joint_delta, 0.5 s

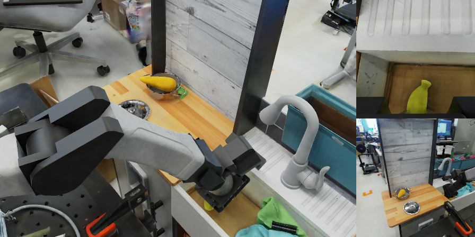R joints -14 179 134 -18 -17 -14, 561 -101 -71, 49 17 -86, 10 -99 -14, 28. Camera 238 -378 626, 43 56 -71, 79 -61 0

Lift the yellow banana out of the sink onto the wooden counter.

R498427454483494502495
